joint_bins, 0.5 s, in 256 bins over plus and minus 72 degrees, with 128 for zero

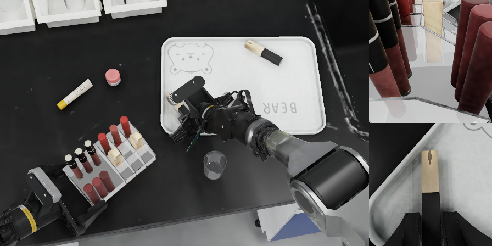R joints 25 121 -70 23 12 -25, 438 -79 21, 50 29 -82, 51 -86 1, 16. L joints 10 118 -28 73 -63 -9, 312 167 27, 47 -78 -41, -85 -52 1, 93. Camera 0 8 968, 41 -7 -91, -17 -99 0

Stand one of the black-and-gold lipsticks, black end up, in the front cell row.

128 128 129 130 127 126 3 128 128 128 128 128 128 223
